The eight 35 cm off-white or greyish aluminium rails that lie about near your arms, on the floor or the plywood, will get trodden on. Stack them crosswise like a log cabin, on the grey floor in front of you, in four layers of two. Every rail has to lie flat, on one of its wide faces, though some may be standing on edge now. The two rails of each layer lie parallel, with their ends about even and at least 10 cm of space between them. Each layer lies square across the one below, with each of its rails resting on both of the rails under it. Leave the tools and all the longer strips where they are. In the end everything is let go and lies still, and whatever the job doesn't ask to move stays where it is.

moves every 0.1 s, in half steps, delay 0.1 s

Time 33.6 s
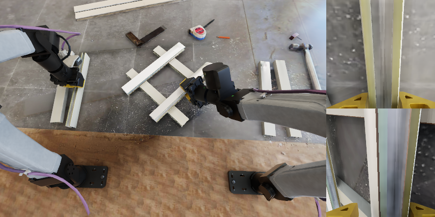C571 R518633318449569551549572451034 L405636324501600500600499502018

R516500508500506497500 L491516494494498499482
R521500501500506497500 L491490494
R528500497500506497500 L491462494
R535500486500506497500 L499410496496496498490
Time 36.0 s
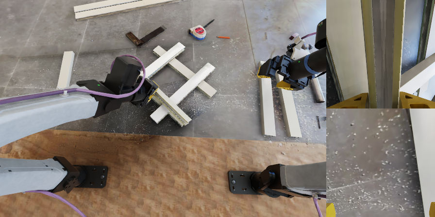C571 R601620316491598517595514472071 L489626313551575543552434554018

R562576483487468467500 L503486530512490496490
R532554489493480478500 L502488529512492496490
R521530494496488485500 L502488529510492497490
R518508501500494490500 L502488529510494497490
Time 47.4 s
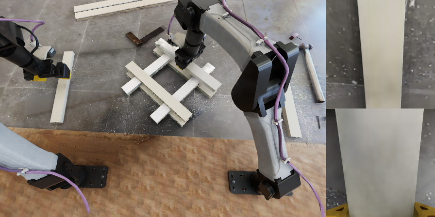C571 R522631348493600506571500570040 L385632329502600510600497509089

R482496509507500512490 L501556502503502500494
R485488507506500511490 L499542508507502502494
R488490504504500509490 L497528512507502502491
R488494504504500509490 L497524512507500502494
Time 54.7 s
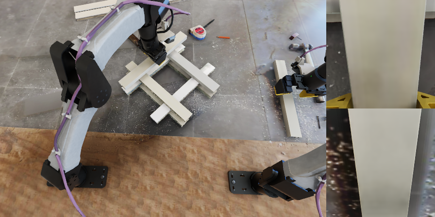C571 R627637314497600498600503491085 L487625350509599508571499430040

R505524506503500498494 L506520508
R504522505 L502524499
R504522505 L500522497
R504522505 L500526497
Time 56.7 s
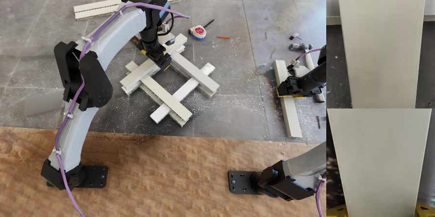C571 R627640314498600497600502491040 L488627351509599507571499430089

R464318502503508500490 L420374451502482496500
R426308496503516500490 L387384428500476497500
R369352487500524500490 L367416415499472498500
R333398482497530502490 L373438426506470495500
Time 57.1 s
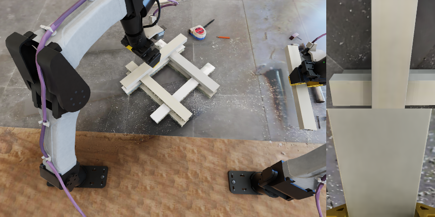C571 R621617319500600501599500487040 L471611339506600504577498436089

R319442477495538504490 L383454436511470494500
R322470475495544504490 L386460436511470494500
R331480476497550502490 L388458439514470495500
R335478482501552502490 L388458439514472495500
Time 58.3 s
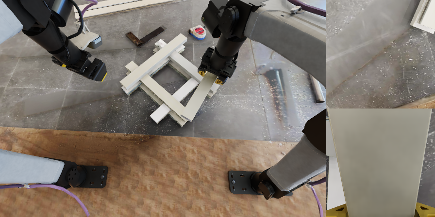C571 R530615319499600502581502442040 L435601318505599509591499460089

R404538493494542499490 L504496495
R451550492494534499490 L505496496
R489532496497524500490 L505496496
R501516504501516502490 L505496496
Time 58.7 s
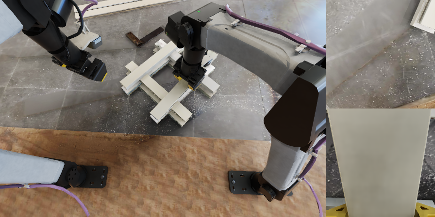C571 R520621317501600499574499432040 L435601318505599509591499459089

R500506507501510502490 L505496496
R502502506501506502490 L505496496
R502502503 L503494498
R504502502 L504492499
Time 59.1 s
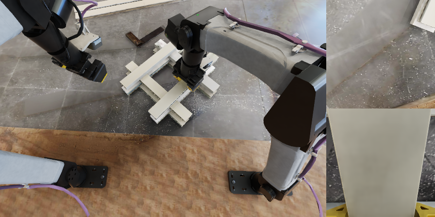C571 R519622318500600500572500430040 L435601318506599509591499459089

R504502502 L504496502
R506500501 L504500502
R504500502 L504502502
R504500502 L504502499
R506500501 L504502499
R504500502 L504500499
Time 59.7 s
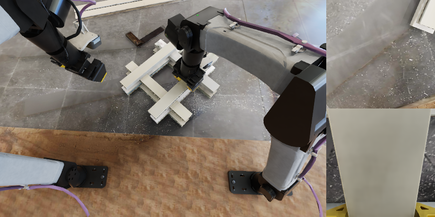C571 R519622318500600500571500430040 L435600318506599511591499459089

R506500501 L504500502
R506500501 L504500502
R506500501 L504500502
R504500502 L506500501
R506500501 L504500502
R504500502 L503500500
R504500502
R504500502
R504500502
R504500502
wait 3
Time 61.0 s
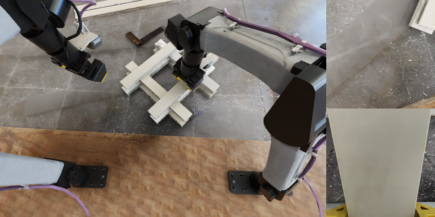C571 R519622318500600500571500430040 L436601318507599511591498459089

hold
hold
hold
hold
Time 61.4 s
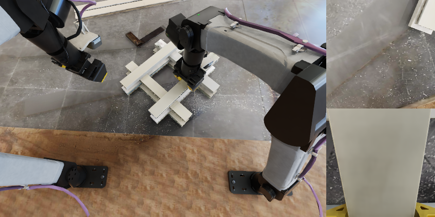C571 R520622318500600500571500429040 L436600318507599511591498459089

hold
R500510500
R503522500498502501490
R504532502
R504536505
R499536508
R496538508
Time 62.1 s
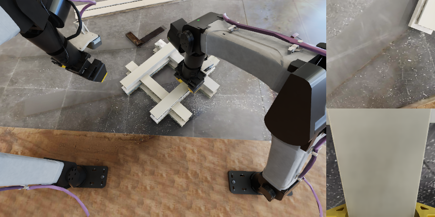C571 R521626318500600499570499429040 L436600318507599511591498459089

R495518506
R496498505
R498498504500500500529
R500498503499500498529
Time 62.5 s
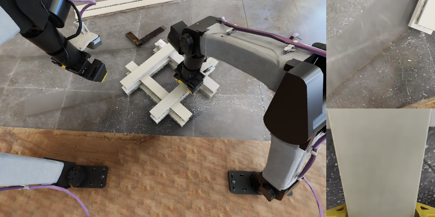C571 R520628318499600499570500428042 L436600318507599511591498459089

R500498503499500498526
hold
R500498503
R500496503
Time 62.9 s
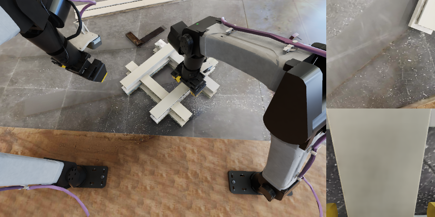C571 R520628318499600499570500428068 L436600318507599511591498459089

R500496503
R501468502500500500523
R501442502500500500523
R532406493499508498512
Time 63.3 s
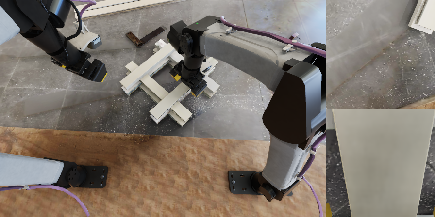C571 R520626319499600500570501428090 L436600318507599511591498459089

R565380483498518497500
R615382466496528498500
R646378457500536500500
R661388450503538500500
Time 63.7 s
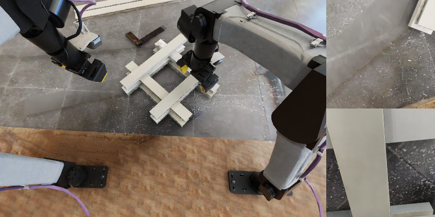C571 R532613319499600499560500420090 L436600318507599511591498459089

R660412443499538498500
R628440447496530498500
R599458452496522498500
R554472462496510498500
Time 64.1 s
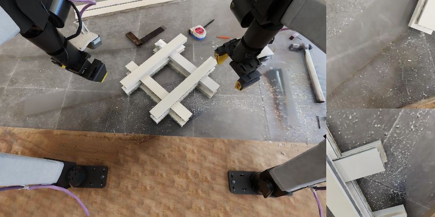C571 R556603315499600500541501409090 L436600318507599511591498459089

R526476468
R507480472
R503480475
R503480475
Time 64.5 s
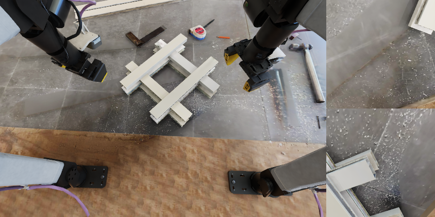C571 R558602314499600499539500408090 L436600318507599511591498459089

R503480475
R505480476
R505480476
R505480476
R505480476
R503480478
R504482479
R501488484
R502496489
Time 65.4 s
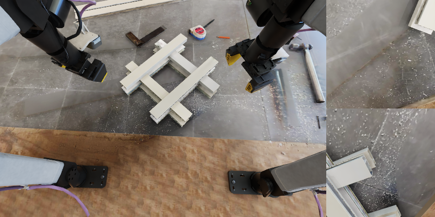C571 R558600312499600500539500408090 L436600318507599511591498459089

R501498492
R501496492
R500496493
R500496493
R500496493
R500496493
R500496493
R501496494
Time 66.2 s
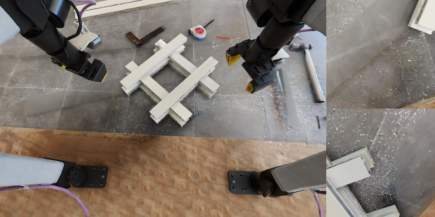C571 R559601312499600499539499408090 L436600318507599511591498459089

R502496496
R500496497
hold
hold
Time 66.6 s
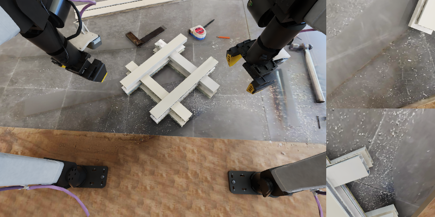C571 R559600311499600499540500408090 L436600318507599511591498459089

hold
hold
hold
hold
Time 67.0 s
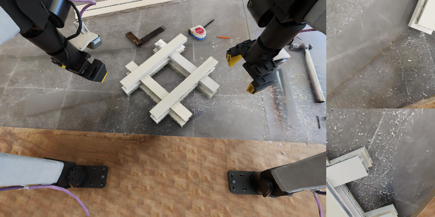C571 R559600311499600499540499408090 L436600318507599511591498459089

hold
hold
hold
hold
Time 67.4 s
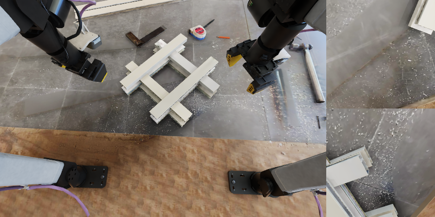C571 R559600311499600499540499408090 L436600318507599511591498459089

hold
hold
hold
hold
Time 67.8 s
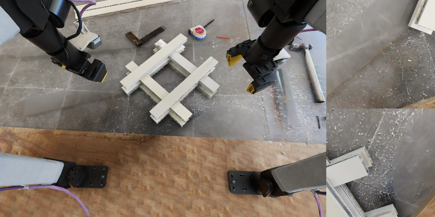C571 R559600311499600499540499408090 L436600318507599511591498459089

done
